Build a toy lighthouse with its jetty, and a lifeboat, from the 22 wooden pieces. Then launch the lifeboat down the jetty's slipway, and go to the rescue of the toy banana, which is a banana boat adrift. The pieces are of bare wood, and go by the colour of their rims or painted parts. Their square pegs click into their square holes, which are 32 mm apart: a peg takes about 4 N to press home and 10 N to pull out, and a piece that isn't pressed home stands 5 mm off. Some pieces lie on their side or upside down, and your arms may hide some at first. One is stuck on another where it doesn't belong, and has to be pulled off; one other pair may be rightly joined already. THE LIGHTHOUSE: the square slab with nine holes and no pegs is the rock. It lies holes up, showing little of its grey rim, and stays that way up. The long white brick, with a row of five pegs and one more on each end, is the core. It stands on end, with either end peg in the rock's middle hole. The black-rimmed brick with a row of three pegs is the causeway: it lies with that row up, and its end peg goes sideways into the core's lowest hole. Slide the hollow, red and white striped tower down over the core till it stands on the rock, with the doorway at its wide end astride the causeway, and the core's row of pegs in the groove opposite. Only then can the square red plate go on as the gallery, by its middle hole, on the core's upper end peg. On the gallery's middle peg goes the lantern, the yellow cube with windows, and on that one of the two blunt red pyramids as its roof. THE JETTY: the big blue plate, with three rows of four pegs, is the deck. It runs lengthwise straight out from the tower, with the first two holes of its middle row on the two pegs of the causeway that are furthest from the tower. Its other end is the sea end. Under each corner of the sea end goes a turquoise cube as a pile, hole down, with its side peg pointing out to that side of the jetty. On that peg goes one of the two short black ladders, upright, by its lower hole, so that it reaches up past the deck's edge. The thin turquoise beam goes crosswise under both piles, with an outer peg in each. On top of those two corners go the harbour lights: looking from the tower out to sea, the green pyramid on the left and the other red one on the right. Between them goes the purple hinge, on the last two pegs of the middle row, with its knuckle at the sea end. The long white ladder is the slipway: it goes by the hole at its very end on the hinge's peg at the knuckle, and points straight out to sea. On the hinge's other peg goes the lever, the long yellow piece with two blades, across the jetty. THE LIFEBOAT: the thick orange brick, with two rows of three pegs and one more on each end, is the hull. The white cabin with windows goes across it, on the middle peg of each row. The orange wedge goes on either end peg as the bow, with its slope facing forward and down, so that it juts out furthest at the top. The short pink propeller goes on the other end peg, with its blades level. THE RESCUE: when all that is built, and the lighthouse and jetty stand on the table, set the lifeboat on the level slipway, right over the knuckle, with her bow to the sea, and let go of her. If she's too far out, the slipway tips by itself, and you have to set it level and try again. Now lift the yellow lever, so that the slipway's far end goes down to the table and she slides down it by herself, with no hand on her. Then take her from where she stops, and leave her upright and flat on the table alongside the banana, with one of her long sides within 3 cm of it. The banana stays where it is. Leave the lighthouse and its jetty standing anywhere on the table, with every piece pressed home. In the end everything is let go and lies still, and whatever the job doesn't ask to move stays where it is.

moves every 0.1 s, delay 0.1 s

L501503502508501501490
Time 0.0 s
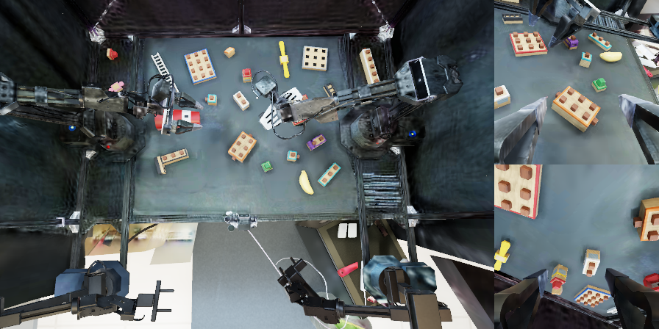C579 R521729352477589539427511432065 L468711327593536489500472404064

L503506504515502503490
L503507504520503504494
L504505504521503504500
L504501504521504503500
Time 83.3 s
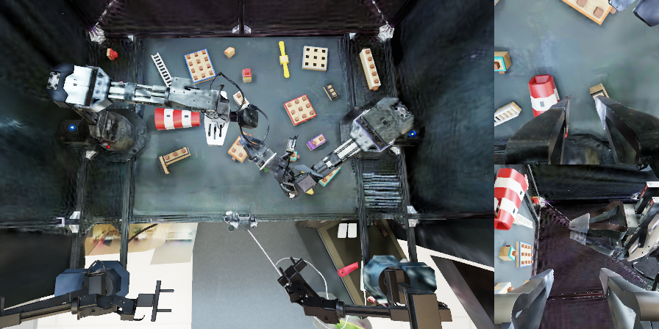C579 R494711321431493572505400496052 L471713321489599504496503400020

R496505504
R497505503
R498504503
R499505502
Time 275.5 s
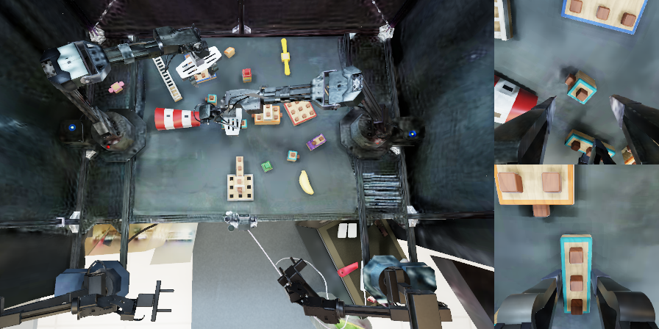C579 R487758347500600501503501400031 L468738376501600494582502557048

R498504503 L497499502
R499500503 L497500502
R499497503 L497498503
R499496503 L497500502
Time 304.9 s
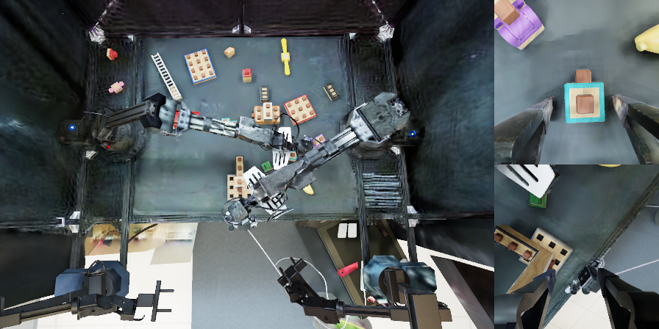C579 R510722276500600499559499419047 L539764309543590492484499401053

L505489498500500498466
L505488499500500498466
L505487500500500497479
L505489499500500498490
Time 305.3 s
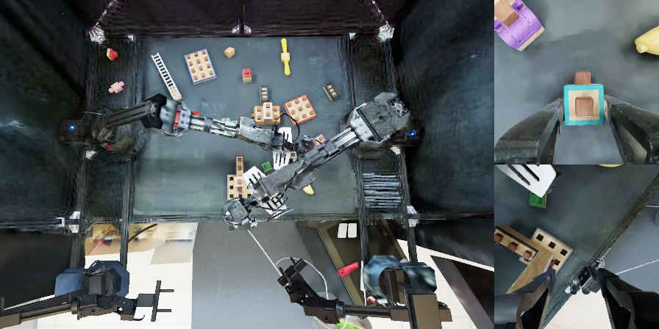C579 R510722276501600499559499419047 L540764308543590492485499401030

L505488499500500497490
L505488499500501497490
L504489500
L504489499
R499498500 L503491500
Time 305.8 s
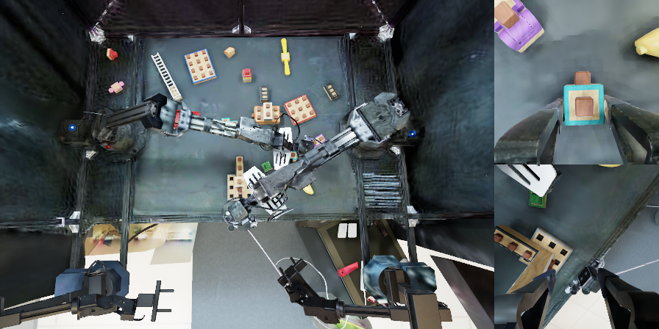C579 R510721276501600499559499419047 L540763308543590492485499401030

L504489499
L503488501
L503490500
L503489500
R500498499 L503490499
L503490500
L504490501
L504488499
L504489501
L503489499
L503490500
L504488499
L503489499
L503489500
L504488498
L503489499
L503489499
L504489499
L504474500
L503459499500500497490
L496455511500499497490
L491451521499498496490
L487456527500497496490
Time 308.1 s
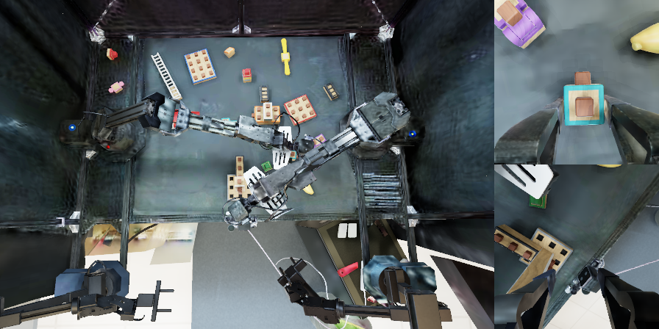C579 R510721276501600499559499419047 L537758309542591492485498401030

L482464535500495497490
L477472537500495497490
L475472534500496497490
L474474534500495496490
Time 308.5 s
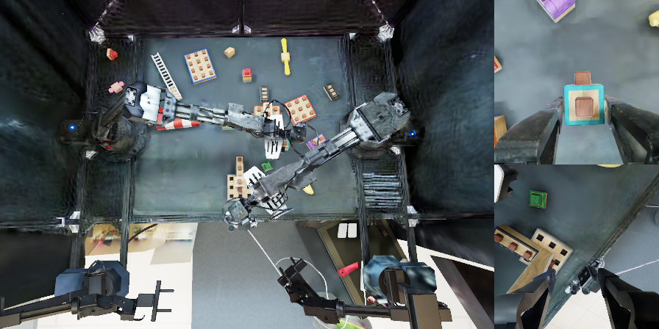C579 R510721276501600499559499419047 L529753319542591494490498401030

L471477531500495497490
L471478529501496497490
L469480528501496497490
L468482528500496497490
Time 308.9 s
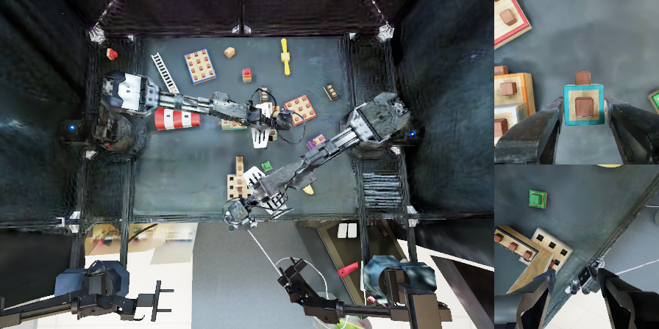C579 R510721276501600499559499419047 L518750327542591496495498400030

L468484527500496497490
L467486524500496497490
L465489523501495498490
L466491522501495498490
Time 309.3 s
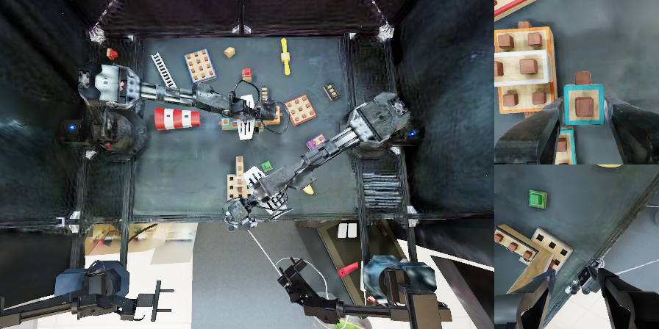C579 R510721276501600499559499419047 L506749334542591498499498400030

L479491515501497498490
L483496513500497498490
L483501512
L483502512500498498490
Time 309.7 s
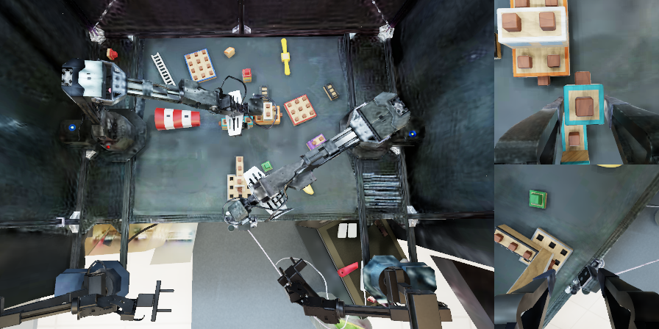C579 R510721276501600499559499419047 L498750337542591500502499400030

L487501511
L493501508
L498502506
L499503505501499499490
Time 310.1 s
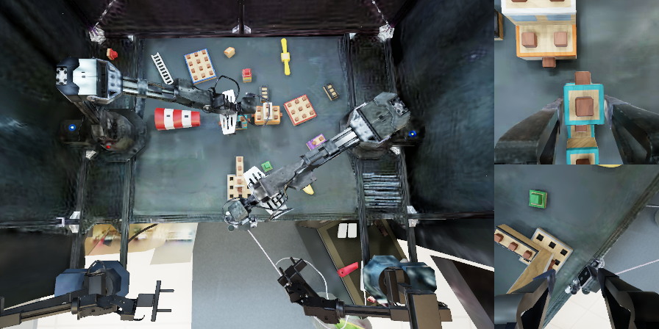C579 R510721276501600499559499419047 L495753339543590500503498400030

L500504504
L500506503
L500508504
L500509503500499501490
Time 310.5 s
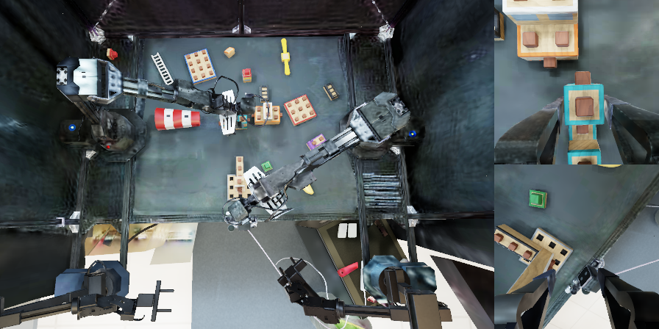C579 R510721276501600499559499419047 L495754339544590501503499400030

L499507501
L499504503
L499502502
L499502502
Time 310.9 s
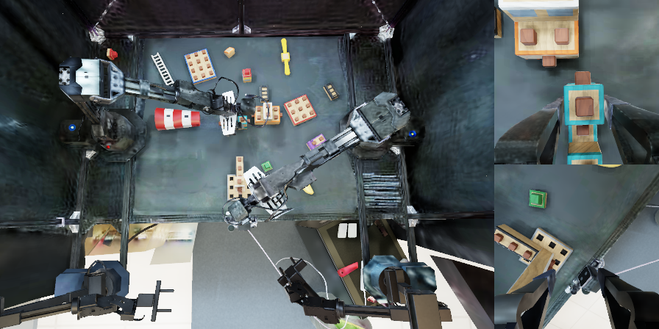C579 R510721276501600499559499419047 L495755339544590501503499400030

L499502503
L499502503
L499502502
L499501503
L499501502
L500501503
L500502503
L499502503
L500500502
L500500502
L499502502
L499501502
L500502503
L499502502
L499502503
L499502502
L499501502
L500501503
L500500502
L500501503
L499502502
L500500502
L500501503
L499501502
L500501503
L499502502
L500501502
L499502502
L499502503
L500501502
L499501503
L500501502
L499502502
hold
L499502503
L500500503
L501495503
L503491503500499499490
L502495504
L501501503500499500490
L501501503
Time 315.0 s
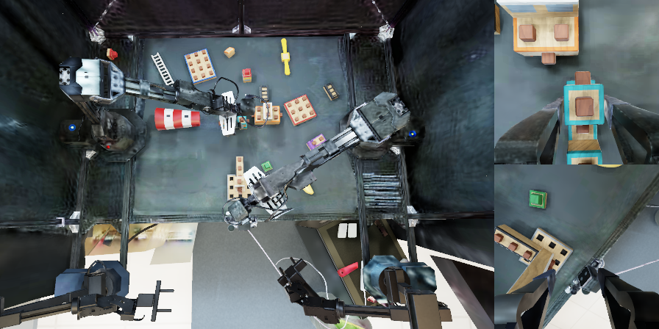C579 R510721276501600499559499419047 L494756339543590501504499400030

L501502503
L501502502
L502502502
L501503503
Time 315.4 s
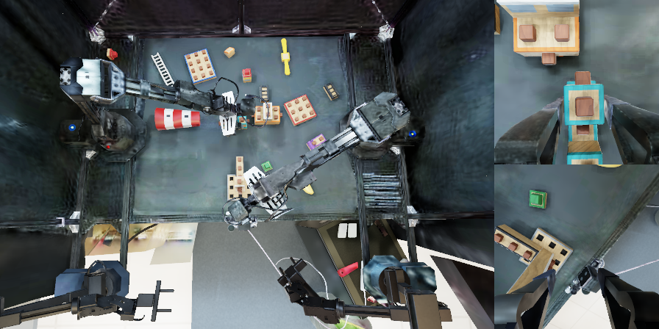C579 R510721276501600499559499419047 L494756339543590501504499400030

L501503502
L502503502
L500504502
L500504502
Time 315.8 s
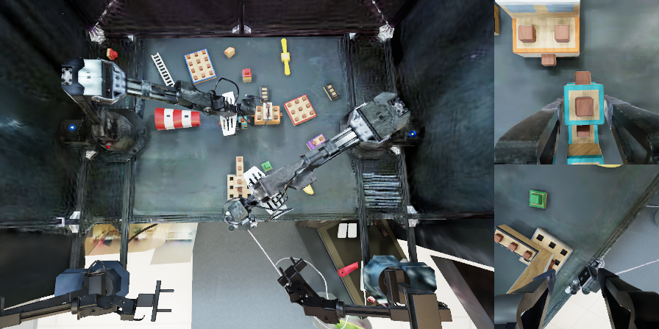C579 R510721276501600499559499419047 L495757340543590501504499400030

L501504503500500499490
L497510502500500501490
L495514502500500502490
L496512503
